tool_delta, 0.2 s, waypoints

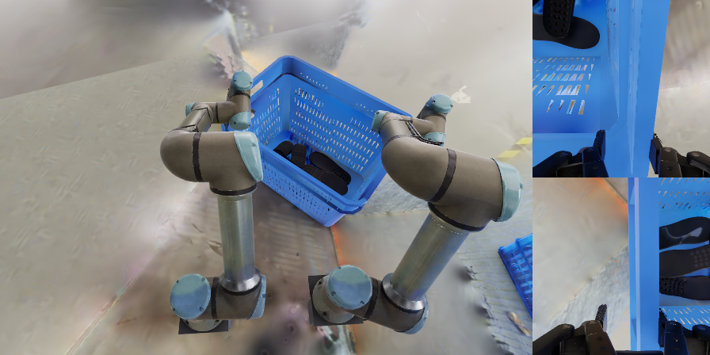R 546 999 704, -5 100 3, -76 -5 65, 49. L -168 982 892, -26 93 24, -65 2 -76, 45. Camera 1458, -1 85 52, 100 1 0

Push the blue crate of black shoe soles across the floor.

R504486497500499502499 L503479499502499504499
